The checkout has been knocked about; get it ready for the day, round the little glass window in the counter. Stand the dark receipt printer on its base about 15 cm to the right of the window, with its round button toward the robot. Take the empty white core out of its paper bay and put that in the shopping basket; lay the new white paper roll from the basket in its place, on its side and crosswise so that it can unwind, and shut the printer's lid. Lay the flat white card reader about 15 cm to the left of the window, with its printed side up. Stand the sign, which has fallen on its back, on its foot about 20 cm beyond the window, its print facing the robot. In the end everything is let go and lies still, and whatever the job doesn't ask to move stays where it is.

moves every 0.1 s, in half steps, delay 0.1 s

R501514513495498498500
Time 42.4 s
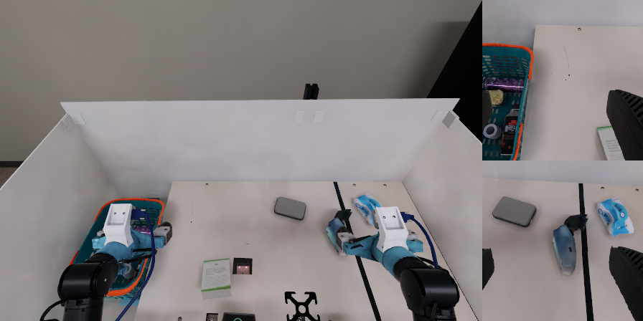C545 R580652336504563577600493500094 L433651342502562579600499498094

R502526525489496496500
R508560553477492493500
R513588578468490492500
R519610588462486493500
R522622589460484494500
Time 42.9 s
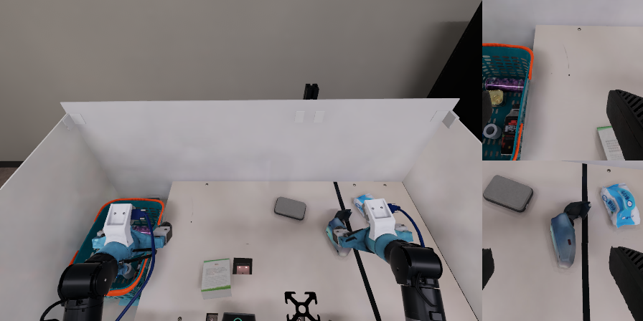C545 R581663344504575567599490505094 L433651342502562579600499498094

R525630576463484495500
R527634567464484498500
R530636552465486500500
R529632542467486504500
R522604530476490504500
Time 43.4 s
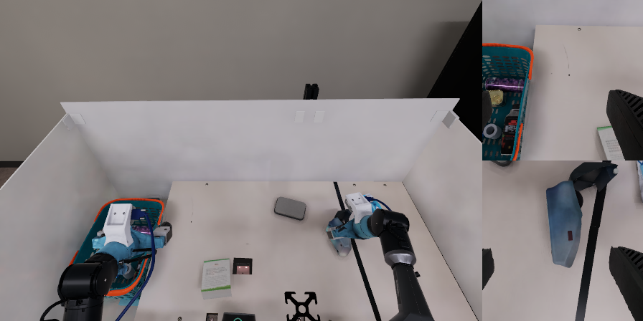C545 R586692356499592540598493518094 L433651342502562579600499498094

R518576520484492503500
R511538515494496501500
R505516511
R503504507
R503502507
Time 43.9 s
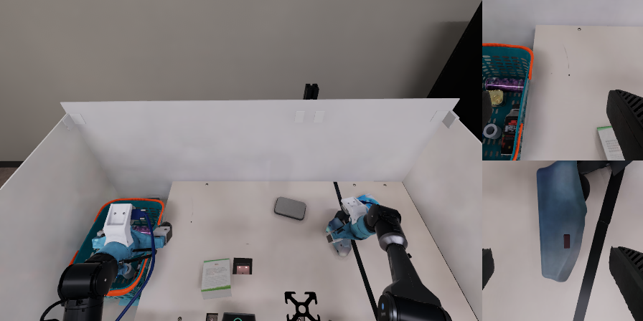C545 R589704359495595530597497523094 L433651342502562579600499498094

R502502505
R502502505
R502502504
R502502504
hold
hold
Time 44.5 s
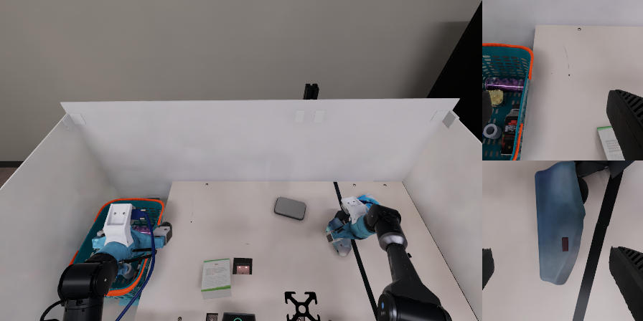C545 R589705359496595531597497523094 L433651342502562579600499498094

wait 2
R504506505500498500500
R508514508500496500500
R507536516
R506554524500494500500
R501560522500496500494
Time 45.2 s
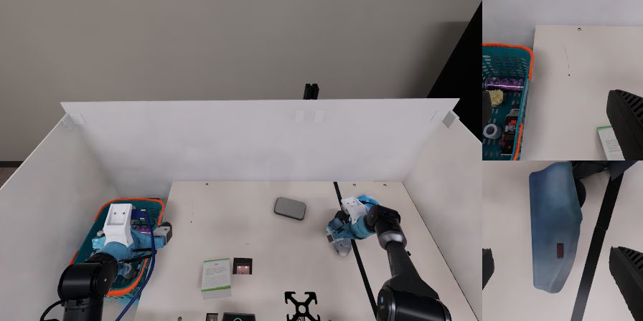C545 R590708361495595530597497525094 L433651342502562579600499498094

R497558519500498500494
R495540513
R493526510
R494512507
R494504505
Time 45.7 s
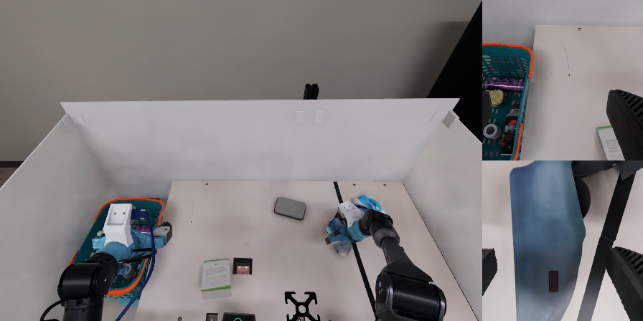C545 R591718364495595530597498525089 L433651342502562579600499498094

R495500502500498500460
R494500501500498500460
R494500501500498500460
R494500501500498500460
R496500500500498500460
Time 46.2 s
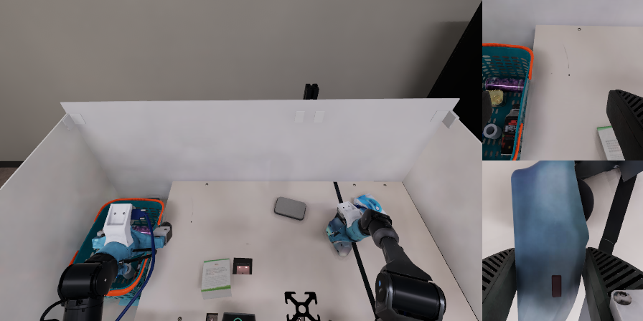C545 R590718364495595530597498525046 L433651342502562579600499498094

R497500499500498500460
R498500501500500500460
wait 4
R499482498
R500464496
R484436489499498498490
R471410489498498496490
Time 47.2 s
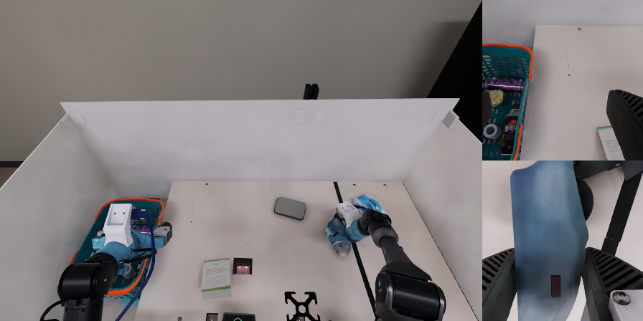C545 R589718363494596528596499526045 L433651342502562579600499498094

R434418490495498489490
R403442488493496484490
R377470485495496478490
R371484481498498475490
R369490486507500473490
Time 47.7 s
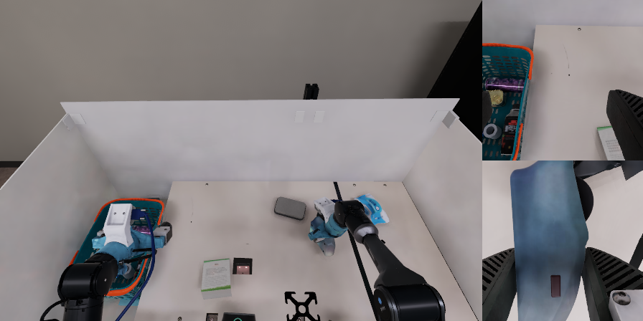C545 R569709360501598521594492533045 L433651342502562579600499498094

R370494492515502474490
R372502498524504476490
R375504503530504480490
R403512508529504487490
R427518513527504492490
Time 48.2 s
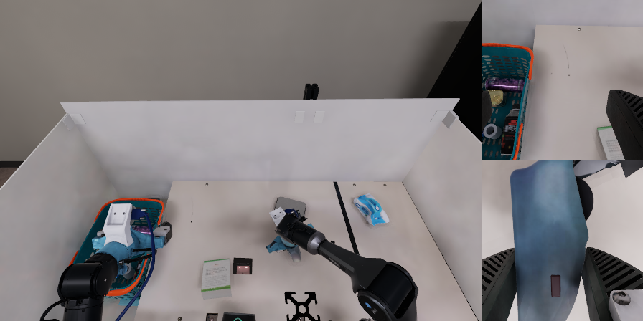C545 R540713356517594530589472535045 L433651342502562579600499498094

R465520515518504496490
R488520518513504499490
R503512516509504500490
R507504516508504499490
R509496516508502499490
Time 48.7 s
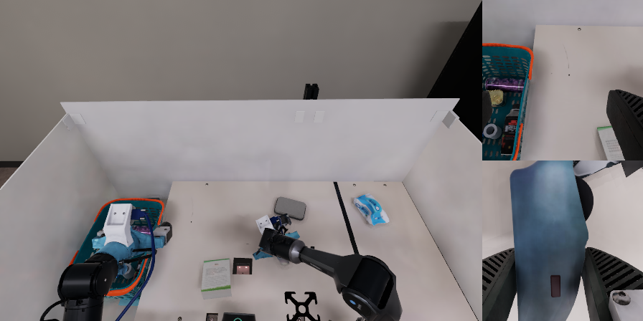C545 R532719356519591537589468532045 L433651342502562579600499498094

R508494514506500499490
R508494514
R508494514
R508494514
R508494514
R509494509
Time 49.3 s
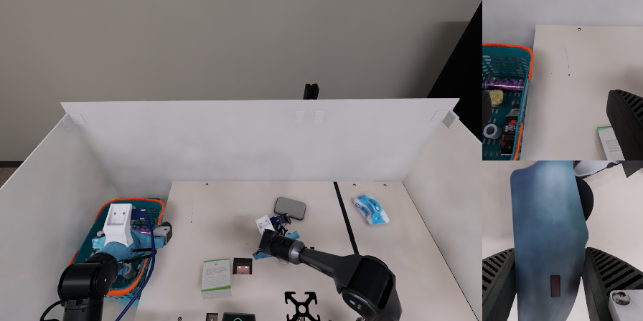C545 R532719356519590538589467532045 L433651342502562579600499498094

R507496506
R504496500
R502496499
hold
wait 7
R498498501500502500540 L514508507496502495500
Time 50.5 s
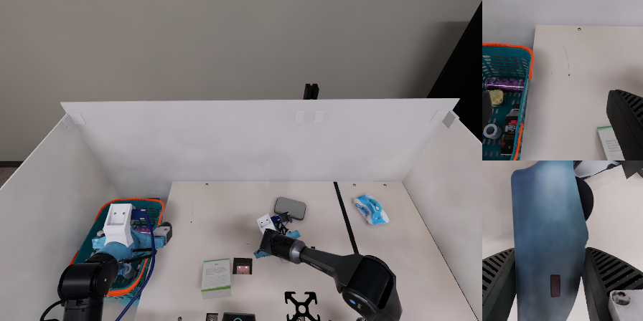C545 R533719358520590539589467531045 L433651342502562579600499498094

R498498501500500500540 L528516514491504489500
R500498500500500500535 L563536529479506478500
R503504497499500498515 L590554541467508471500
R502498490 L614566544460504470500
R501490487 L623568541457500471500
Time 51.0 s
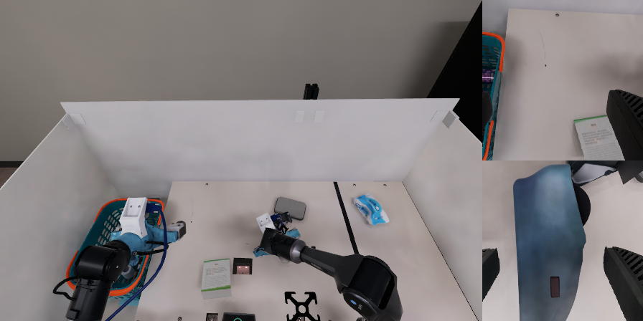C545 R532718358519589541589467531085 L445658346514570570599488492094

R497468479 L632566535459494477500
R491448471 L630564532463490481500
R505430467497502508500 L631564525468486488500
R522422466496504515500 L633566524473482493500
R552412468496506526500 L635562519481480496500
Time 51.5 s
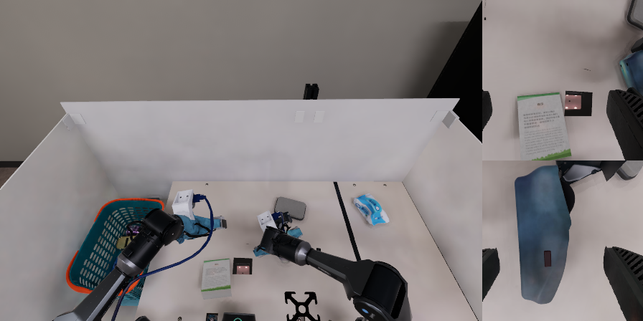C545 R533708355518589541590469529085 L472675352522586546597475501094

R575406471499508533500 L635562519486478498500
R590404471507508534500 L635564514490476498500
R595408467511508535500 L636564511495474498500
R594410465520506530500 L636564505500474496500
R589408465527506527500 L635566503506476493500
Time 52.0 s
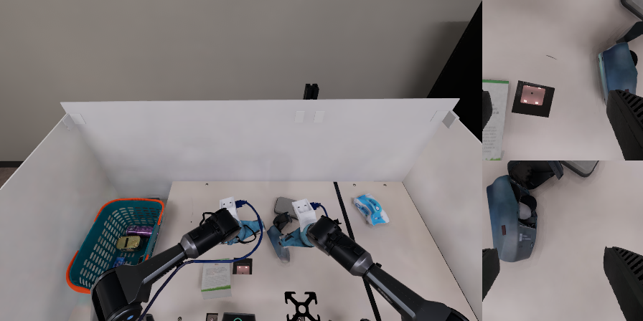C545 R550685350500589546597490520085 L500691353514591539596478518094

R589408463534506518500 L632564501509478491500
R587406464541508513500 L629560500510480489500
R581410462544510505500 L600544499509484490500
R575412462546512499500 L574530500509488490500
R553432472536508497500 L540512502506492493500
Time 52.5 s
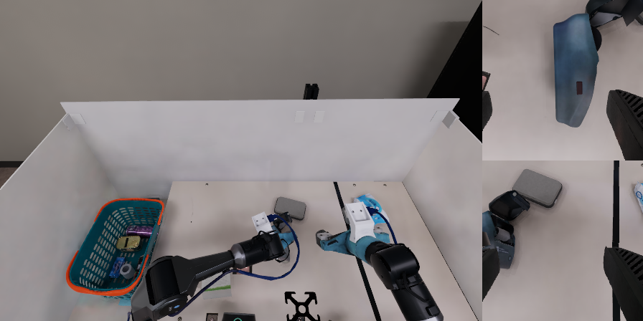C545 R570664342496572569599497510085 L525705351512589544592473529094

R534448483528506494500 L520500506505496496500
R512472497516500497500 L510494507
R501486506511498500500 L507492506
R496492511506498499500 L505494506
R491494510 L504494505
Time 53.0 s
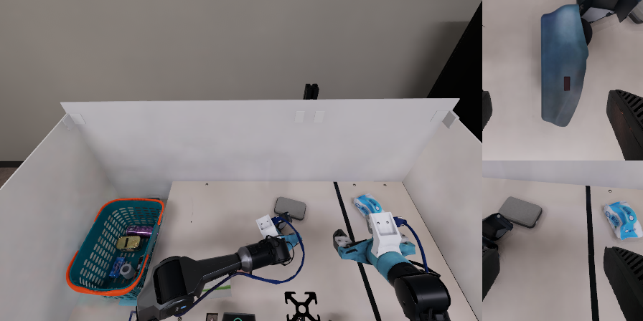C545 R577656337501561579600493504085 L528706351512588546591471530094

R491496510 L504496505
R493496510 L503498503
R495498509
R496500506
R498502505
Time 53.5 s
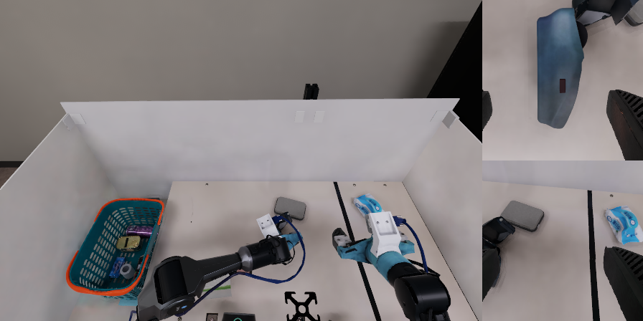C545 R576656338500559581600493505085 L528706352513587547591471530094

hold
hold
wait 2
L504506505
L511510510500498500500
L516528521
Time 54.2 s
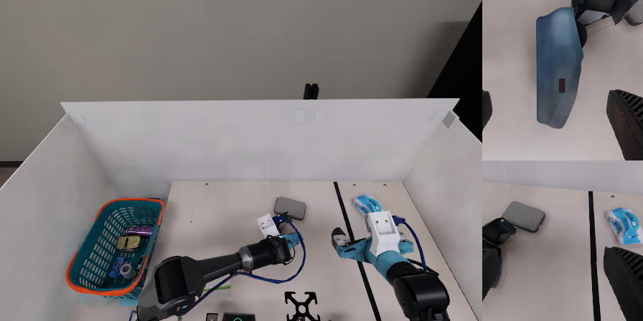C545 R576656338500559581600494505085 L529706352513587547591471530094

L516544532501498497500
L514552536501498497494
L509554535501498497494
L501542526
L497532517
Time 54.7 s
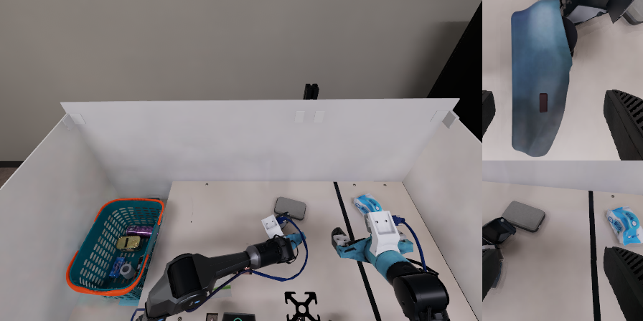C545 R576656338500559581600494505085 L533715357514587547590469530089

L493518510
L492510506
L489508505499498503460
L489508505499498503460
L489508505499498503460
